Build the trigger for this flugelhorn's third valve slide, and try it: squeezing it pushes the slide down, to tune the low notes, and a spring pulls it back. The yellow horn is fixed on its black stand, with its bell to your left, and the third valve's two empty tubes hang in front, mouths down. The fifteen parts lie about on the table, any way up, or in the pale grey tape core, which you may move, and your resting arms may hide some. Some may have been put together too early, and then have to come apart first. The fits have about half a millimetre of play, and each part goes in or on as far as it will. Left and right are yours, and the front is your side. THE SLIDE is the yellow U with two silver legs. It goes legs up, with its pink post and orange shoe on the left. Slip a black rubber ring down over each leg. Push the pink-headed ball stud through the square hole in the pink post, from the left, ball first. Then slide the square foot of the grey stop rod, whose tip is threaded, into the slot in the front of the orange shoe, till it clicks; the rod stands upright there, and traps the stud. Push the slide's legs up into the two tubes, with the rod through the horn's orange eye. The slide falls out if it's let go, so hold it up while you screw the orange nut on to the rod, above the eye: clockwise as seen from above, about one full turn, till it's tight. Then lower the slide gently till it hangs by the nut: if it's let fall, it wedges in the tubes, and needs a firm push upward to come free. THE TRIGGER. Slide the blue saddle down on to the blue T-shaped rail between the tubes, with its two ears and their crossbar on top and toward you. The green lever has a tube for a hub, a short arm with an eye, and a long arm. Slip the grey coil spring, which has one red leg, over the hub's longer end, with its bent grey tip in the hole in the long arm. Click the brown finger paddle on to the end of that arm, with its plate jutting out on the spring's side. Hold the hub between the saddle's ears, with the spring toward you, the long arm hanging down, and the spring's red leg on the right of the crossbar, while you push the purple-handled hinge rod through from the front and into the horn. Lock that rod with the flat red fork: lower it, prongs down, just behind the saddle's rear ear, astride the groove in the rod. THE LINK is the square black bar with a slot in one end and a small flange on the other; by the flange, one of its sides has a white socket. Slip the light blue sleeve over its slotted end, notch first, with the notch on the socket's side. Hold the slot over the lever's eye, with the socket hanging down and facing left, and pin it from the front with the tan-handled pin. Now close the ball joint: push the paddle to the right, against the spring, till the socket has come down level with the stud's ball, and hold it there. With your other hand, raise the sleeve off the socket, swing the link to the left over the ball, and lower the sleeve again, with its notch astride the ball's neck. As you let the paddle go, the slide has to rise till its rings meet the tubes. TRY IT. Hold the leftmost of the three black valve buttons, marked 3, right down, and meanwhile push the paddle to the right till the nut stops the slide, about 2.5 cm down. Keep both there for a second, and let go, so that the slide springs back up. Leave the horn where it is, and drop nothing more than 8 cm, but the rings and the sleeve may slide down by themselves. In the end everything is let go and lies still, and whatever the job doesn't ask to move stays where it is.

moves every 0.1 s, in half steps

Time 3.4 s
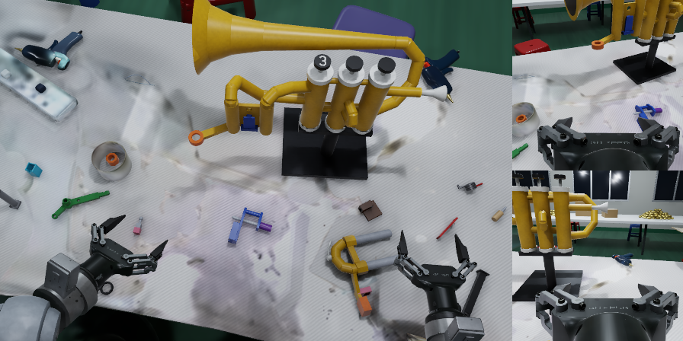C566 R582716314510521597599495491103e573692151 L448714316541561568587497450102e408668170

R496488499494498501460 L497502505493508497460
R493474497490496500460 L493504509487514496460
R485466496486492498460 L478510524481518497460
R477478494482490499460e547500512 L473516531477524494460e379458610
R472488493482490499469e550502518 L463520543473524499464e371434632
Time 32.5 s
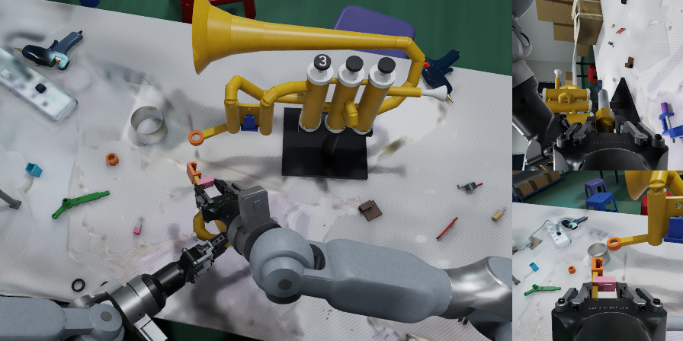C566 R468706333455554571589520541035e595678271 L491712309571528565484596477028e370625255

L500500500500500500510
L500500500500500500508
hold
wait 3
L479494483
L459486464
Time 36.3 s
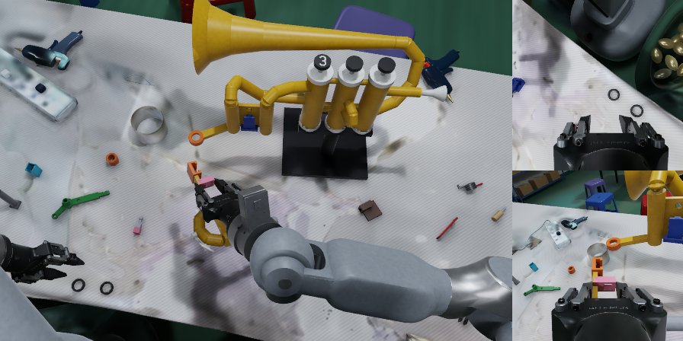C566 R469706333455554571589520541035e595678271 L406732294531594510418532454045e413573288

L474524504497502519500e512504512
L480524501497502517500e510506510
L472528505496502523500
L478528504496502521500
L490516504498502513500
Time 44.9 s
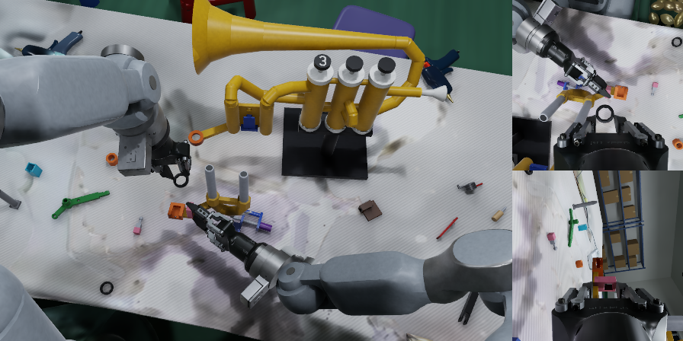C566 R460734331418507556501401515035e592667280 L462700332509599506401510495028e437552275

R500510502513494492490 L529494517502508498490e484510511
R498510502513494492490 L529494517502506498490e478512512
R496506501511494492490 L524494512500504498490
R496506499509494494490e507512491 L522496510500504498490
R496504501509494494490e510516486 L512504508
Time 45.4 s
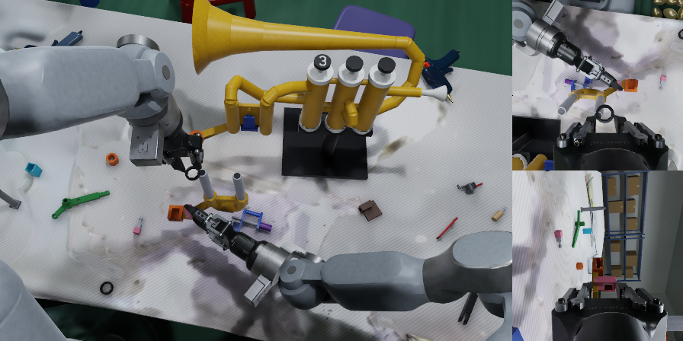C566 R460735331415508552494400505035e592668279 L467699335511599506401511499028e435554277

R503508504509496494490 L507510503
R500504502511494494490 L504512501e488510510
R498504500511494492490 L504510501e485510509
R496502499511494494490e505508493 L504510501
R496502499507494495490e508516486 L504508501
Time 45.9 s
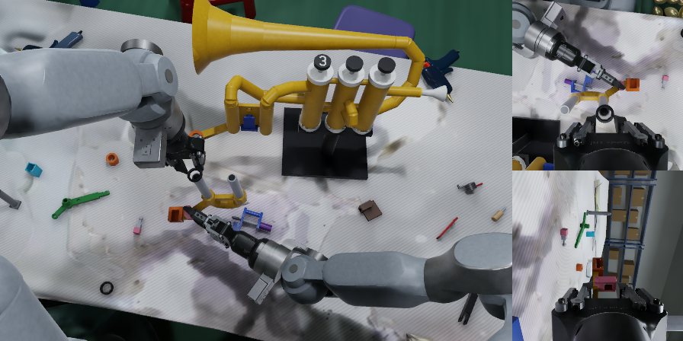C566 R459736331413508548488401495035e593669279 L468702335511599506401511499028e434556279

R503506504 L504504501
R503500506
hold
hold
L502504502504502499490
L503510504506502501490
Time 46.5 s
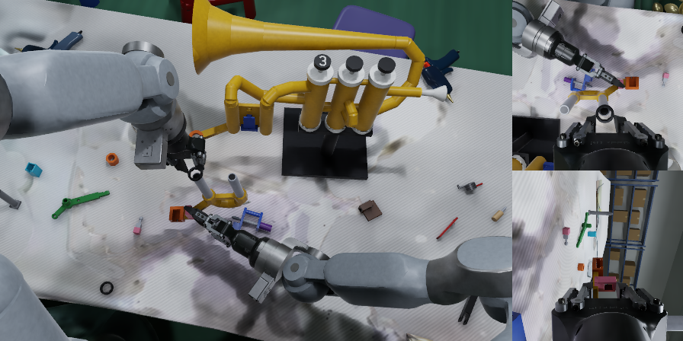C566 R460736332413509548487401495035e594670278 L468703336511599508401511500028e433556280

L504508497
L501504496
L500502498
L502504498
L502504498
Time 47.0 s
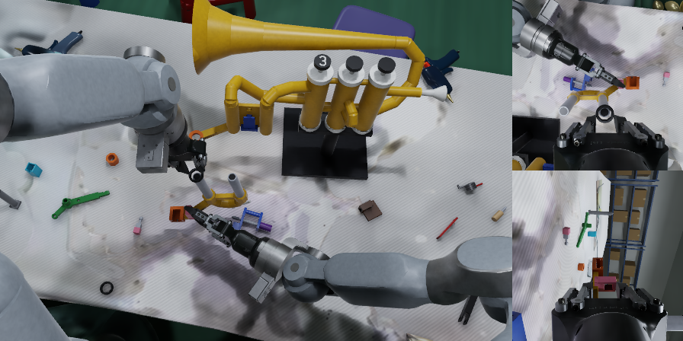C566 R460736332413509548487401495035e594670278 L468704336511599509401511500028e433556280

hold
L502502500
L502504500
hold
hold
L502506500
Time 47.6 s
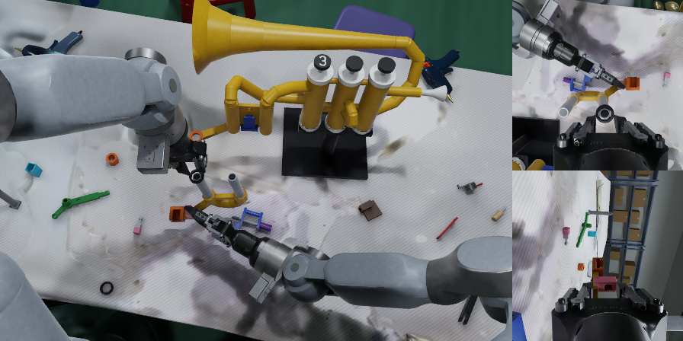C566 R460736332413509548487401495035e594670278 L468704336511599509401511501028e434557281

L502510500
L502514500e492510510
L502508500e491508508
L500508500
L502510500
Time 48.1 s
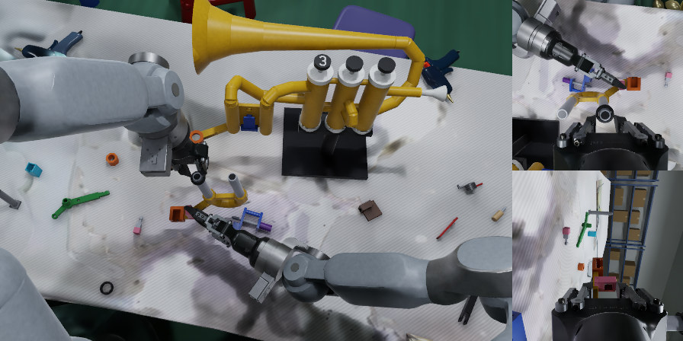C566 R460736332413509548487401495035e594670278 L469707336511599509401511501028e433558283

L502512500
L502508500
L500504500
hold
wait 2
L500500500500500500514
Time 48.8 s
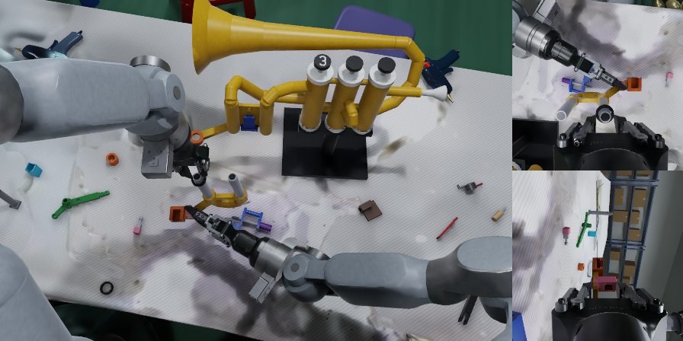C566 R460736332413509548487401495035e594670278 L469708336511599509401511501029e433559284

L500500500500500500512
L500500500500500500510
hold
hold
hold
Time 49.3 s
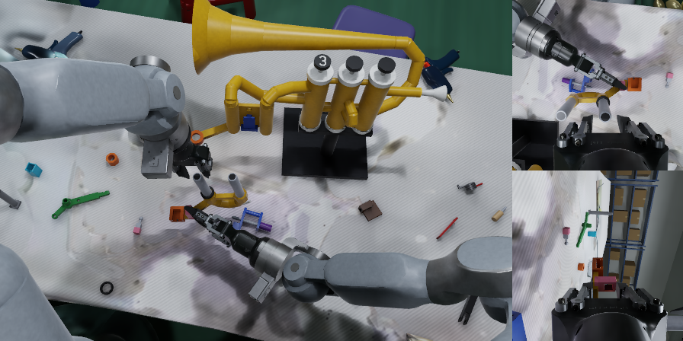C566 R460736332413509548487401495035e594670278 L469708336511599509401511501039e433559284

hold
hold
hold
L498474498
L493448497
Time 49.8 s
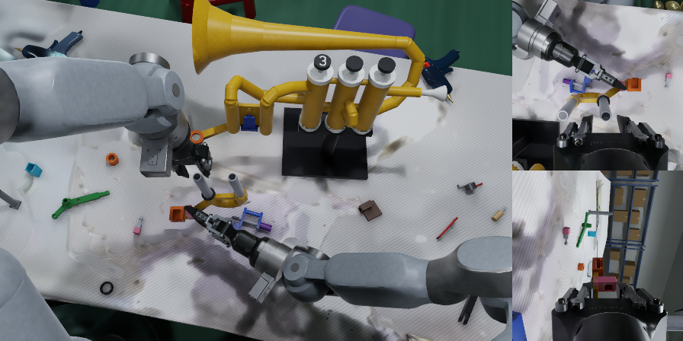C566 R460736332413509548487401495035e594670278 L469705335511599509401511501039e432558281

L474438490502488498507
L455444477502474498507
L443482465498470498505
L441516462498472498500e450504470
L449526462496476499500e448512481
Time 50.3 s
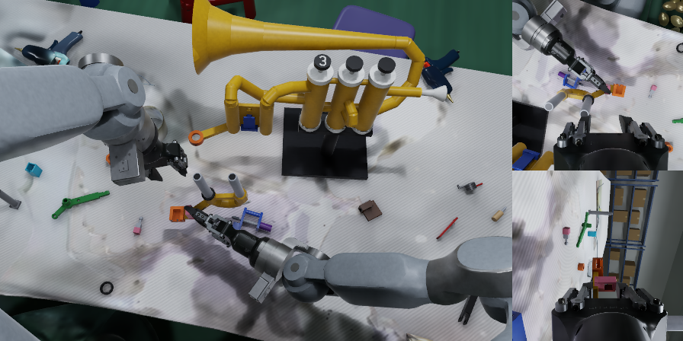C566 R460736332413509548487401495035e594670278 L459698331510599512402512482045e425553270

L455528463495478497500
L451534466498478498500
L446540461496476499500
L450540460493476497500
L449542462493476497500e459520497
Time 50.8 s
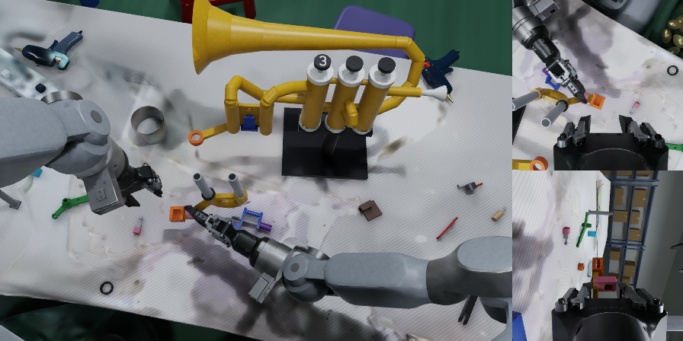C566 R460736332413509548487401495035e594670278 L447707322510599511408513463045e417556268

L449542464493478497500e459522499
L470526477496488499500
L470526479496488499500
L461536472494482499500
L449548462492478499500
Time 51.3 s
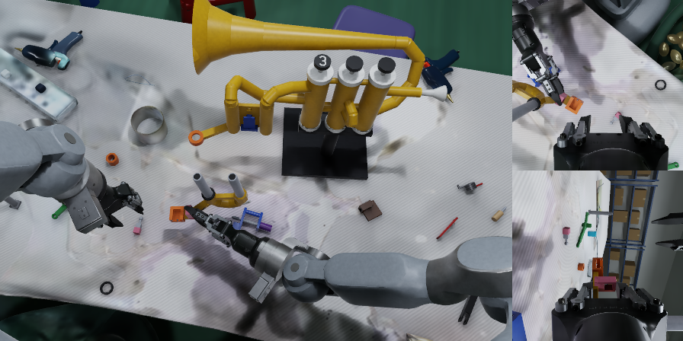C566 R460736332413509548487401495035e594670278 L437715315510599508415513449045e410560268

L470528479496488499500
L470528477494488499500
L459538475491484497500
L447548466489480498500e463534508
L469528483494488499500e476522500
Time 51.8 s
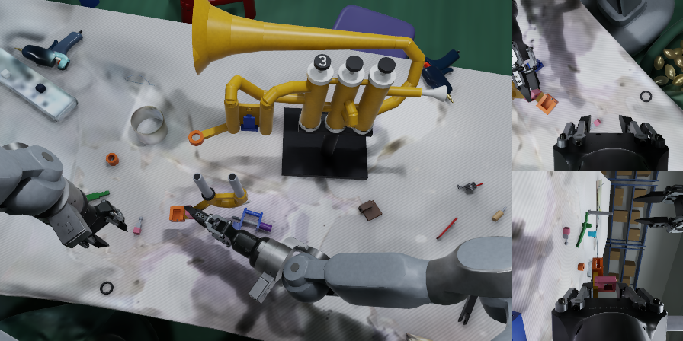C566 R460736332413509548487401495035e594670278 L427725308512599502424510436045e403567271

L469528483494488501500
L459538477492484499500
L449548464489480498500
L468528481494488499500
L468528481492488499500
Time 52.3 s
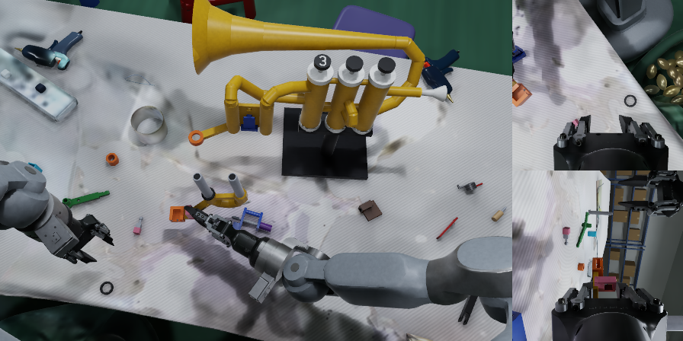C566 R460736332413509548487401495035e594670278 L420733302512599498431507428045e399572273

L464536478489486498500
L457542473489484498500
L464530482492488499500
L471524485492488499500
L478520488492490499500
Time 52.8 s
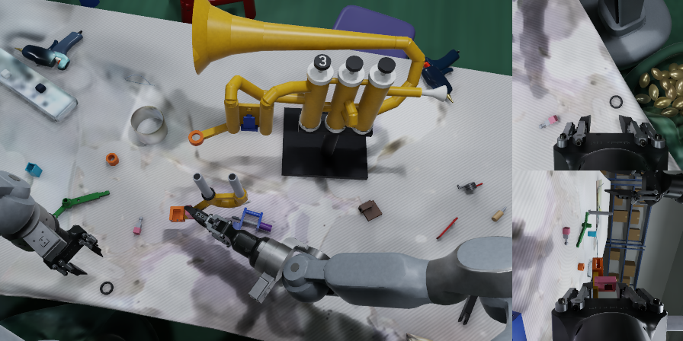C566 R460736332413509548487401495035e594670278 L412741298515599492440502420045e394580275

L480518487492492499500
L484514491494492499500
L487512494496494499500
L489510496496496501500
L491508495496496501500
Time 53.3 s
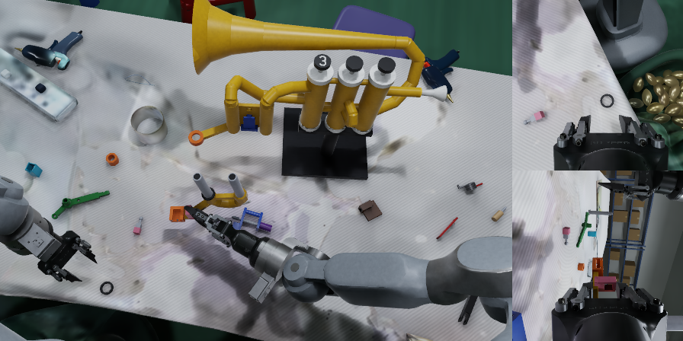C566 R460736332413509548487401495035e594670278 L409745295516598487445498417045e392584276

L493506497498496498500e489512494
L491508495498496498500e487512494
L491508495496496501500
L493504495
hold
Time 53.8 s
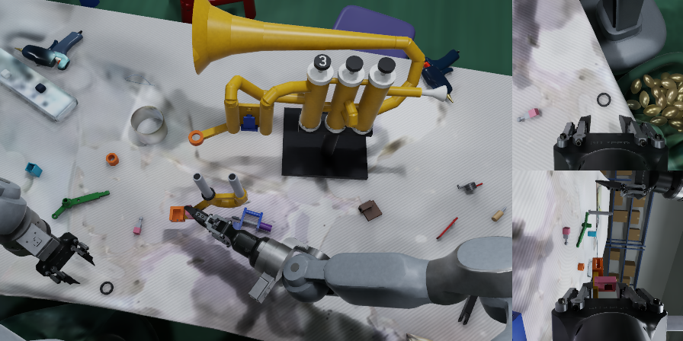C566 R460736332413509548487401495035e594670278 L407746294516597485447496416045e390586276

hold
hold
L513524492
L522544484500502498500
L525546479
L515524491
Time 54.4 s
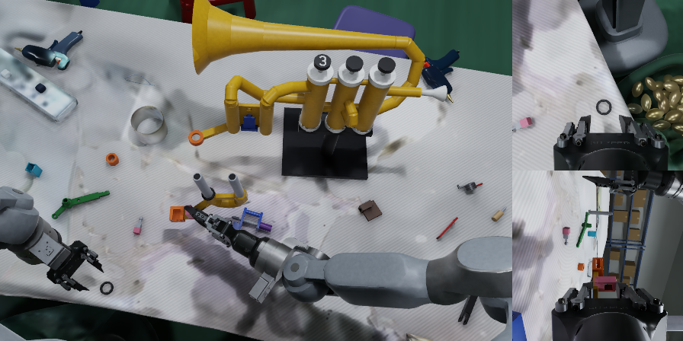C566 R460736332413509548487401495035e594670278 L411754291517597484446496416045e387593277

L510520496
L507524495
L505526491
L503520495
L504516499
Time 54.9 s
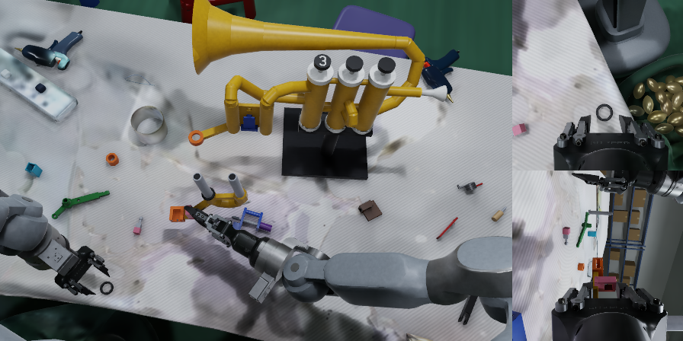C566 R460736332413509548487401495035e594670278 L412759290517597485446496416045e385598277

L502514500
L502512498
L502512498
L502512498
L502510498
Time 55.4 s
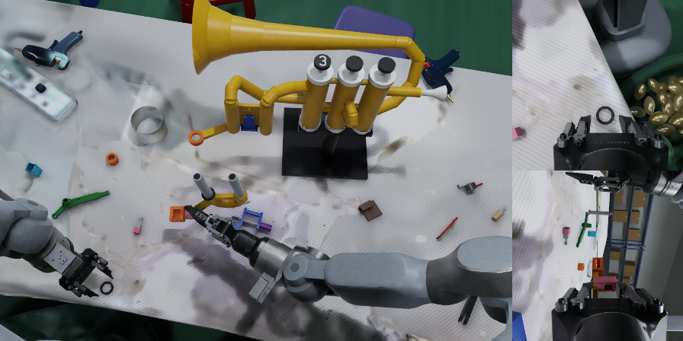C566 R460736332413509548487401495035e594670278 L413762289517597485446496416045e384601277

L500506500500502502460
L498502500500502500460
L500500500500500500466
L498500500500500500473
L500500498500500500473
L500500498500500500473
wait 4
R492498501498502502490 L500474500
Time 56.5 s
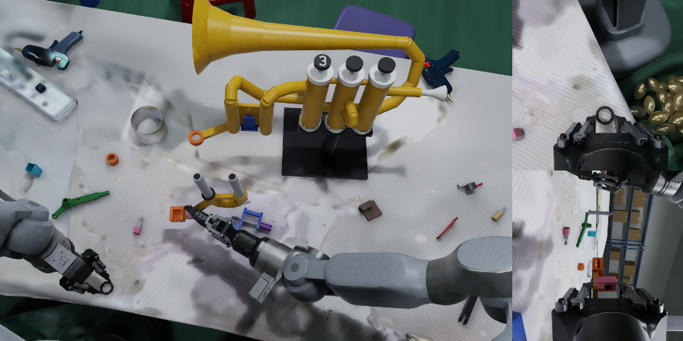C566 R460736332413509548487401495035e594670278 L413762289517597485445496416028e383602277

R484496503497504505490 L500446502
R476494504497506505490 L519438513500496500490
R475494506497506505490e491532483 L534444520498492500490
R474494504497504505490e492534479 L539446524498490498490
R479494506495506505490 L542448531500492498490
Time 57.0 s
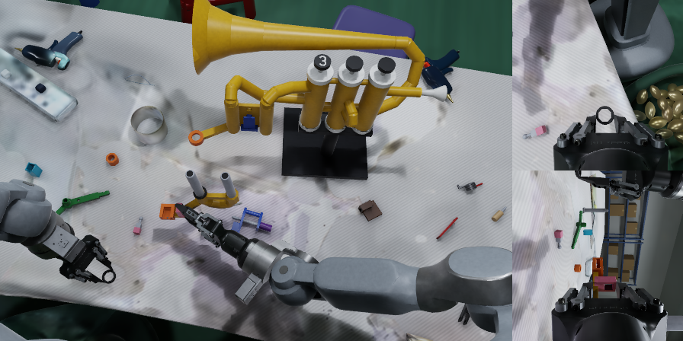C566 R455735333415507552491400499035e591676275 L419747294518597485451496413028e390588277

R477494508496506503490 L544450531498492500490
R472490505497504505490 L546452533498492500490
R474492504497504505490e486532480 L547452535500494500490
R479496506497506505490e490536475 L547452535500494498490e508478490
R481496507493508505490 L549452534500492498490e508480490
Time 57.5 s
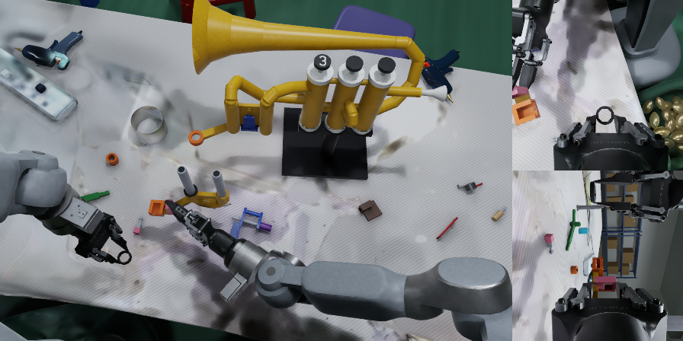C566 R449734334417506555495400503035e587682272 L431735302520597485458494409028e394581276

R489498506 L547454537500492500490
R492494501 L549454534500494500490
Re503518483 L549454536500494500490
Re504522479 L549456534500492500490
R504502501 L549456538500492498490
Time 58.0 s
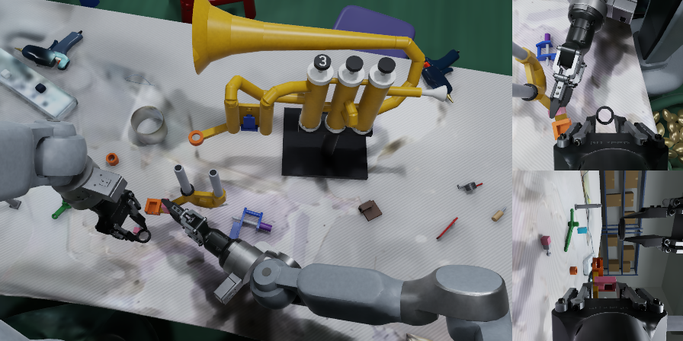C566 R447733334417506556496400504035e587685269 L443724310521597485466493406028e399576277

R504502501 L547456537500494498490e510490500
L545456539500494500490
L547454538500492500490
Re502518479 L548456540500492500490
Re504520479 L547458538500492500490
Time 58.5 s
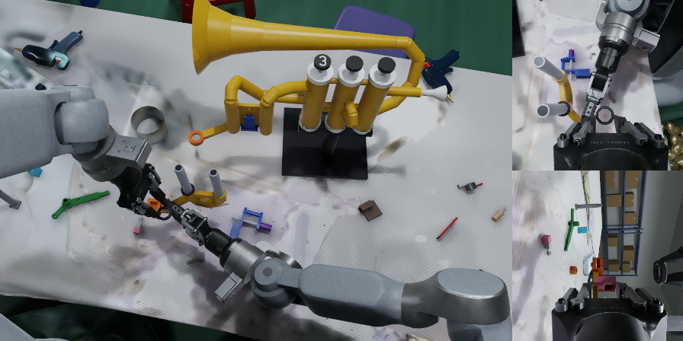C566 R448733334417506556495400504035e587686268 L455713319523596486473492404028e403572278

L549458538500492500490
L549458538500492500490e514496510
L549460538500492500490e514498512
L552460540500492498490
Re501516482 L549460538500492498490
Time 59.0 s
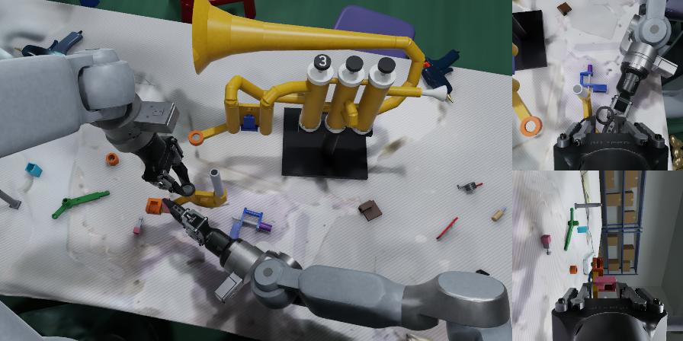C566 R448733335418506556496400504035e587687267 L466704327524596487480492402029e407571281

Re503516481 L547466538500490500490
L542472533498492500490
L537478526498494500490
L528484523500494500490
L525486518500496498490e505504507
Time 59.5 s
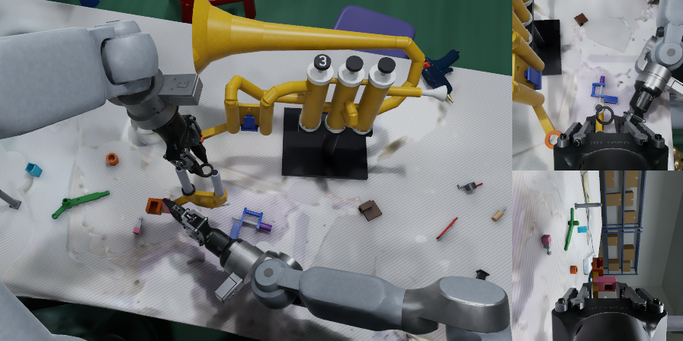C566 R448733335418506556496400504035e587689265 L477697335525596488487491401029e414569284

L518490511e501504506
Re502514486 L513500506500498498490
Re501514484 L507510503
L506512501500498500490
L506510501
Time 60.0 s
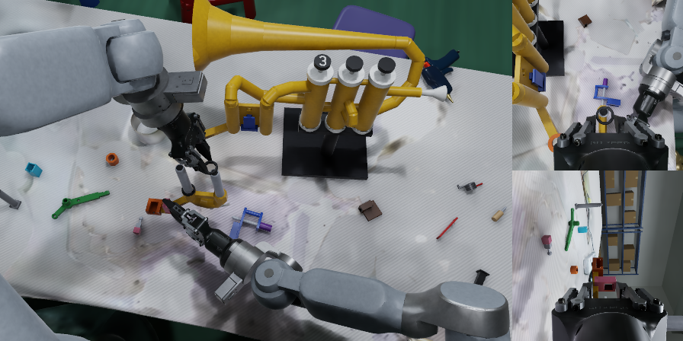C566 R448733334418506556496400504035e588690263 L478698336525596488489491401029e414570286

L508510501
L508512499
L508508501
L506504501
Re500508490 L506500501
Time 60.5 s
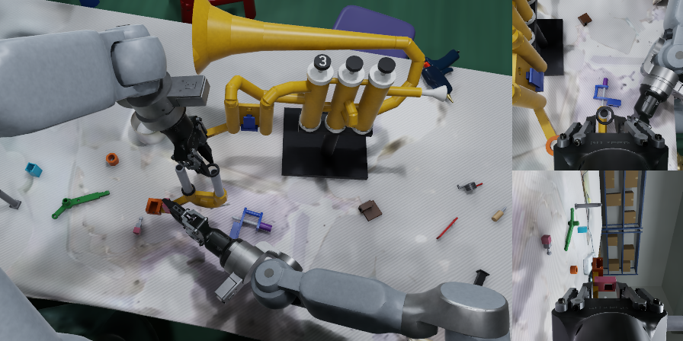C566 R448733334417506556495400504035e588690263 L479700336525596488490490401029e415571287

Re501508492 L504498501
L504498501
L504498501
L504498501
hold
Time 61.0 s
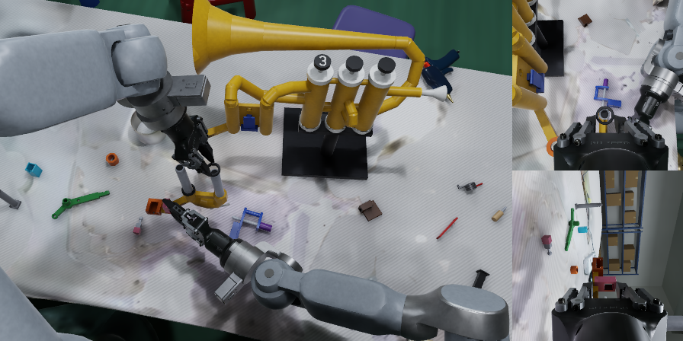C566 R448733334418506556495400504035e588691262 L479700336525596488489490401029e415571287

hold
hold
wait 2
L502504500498498498490
L502508500497496494490
L500508498
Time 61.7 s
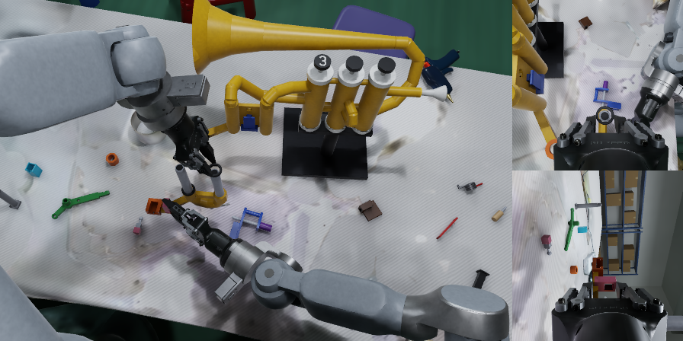C566 R448733334418506556495400504035e588691262 L480701336528595487490490401029e415572288

L498506500498500498490
L498506498
L498504500
hold
L500502500
hold
L500502500
L500504500
L500504500
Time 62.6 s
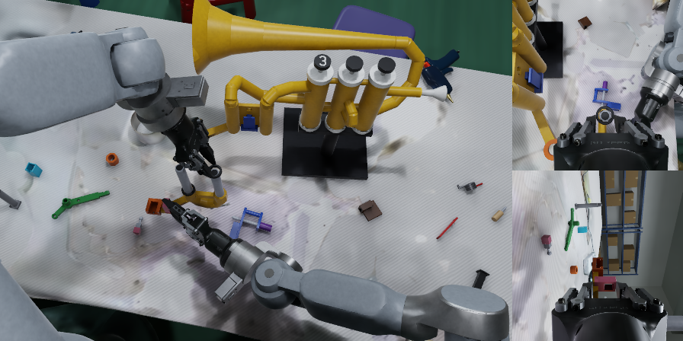C566 R448733334418506556495400504035e588691262 L480702336528595486490489401029e414573289

L500504498
L500504500
L500508498
L500512498
L500514498
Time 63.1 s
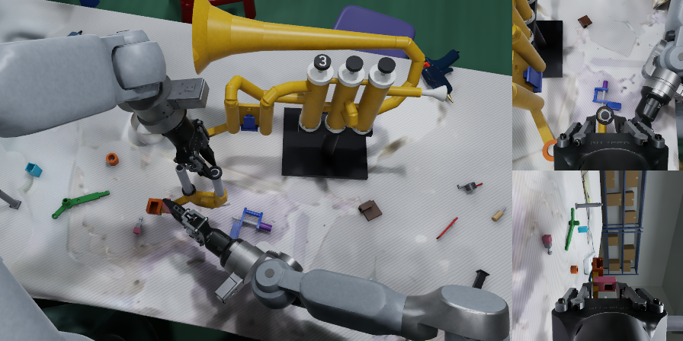C566 R448733335418506556495400504035e588691262 L480704336528595486490489401029e415574290

L500514498
L500514498
L500512498
L500508498
hold
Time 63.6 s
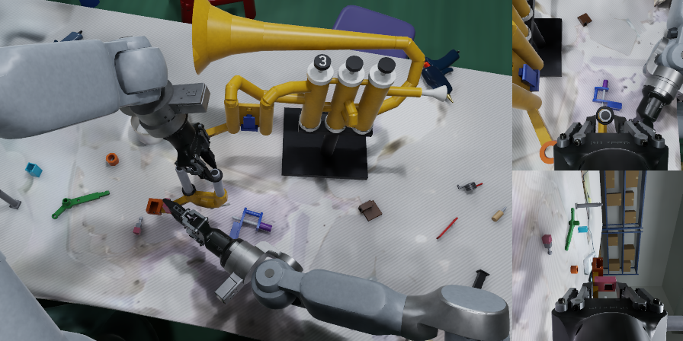C566 R448733335418506556495400504035e588691262 L480706336528595486490489401029e415575291

hold
hold
L500500500500500500514
L500500500500500500512
L500500500500500500509
hold
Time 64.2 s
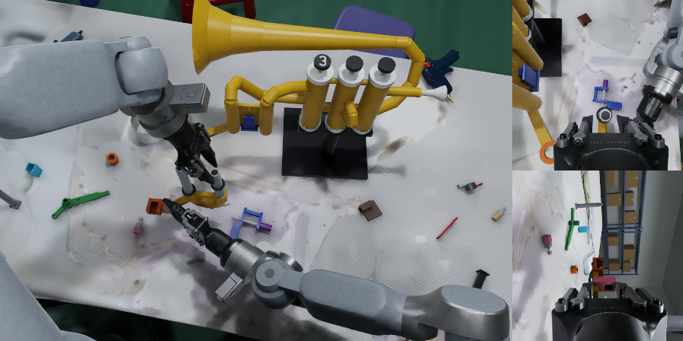C566 R448733335418506556495400504035e588691262 L480706336528595486490489401038e415575291

hold
hold
hold
hold
hold
L490474504
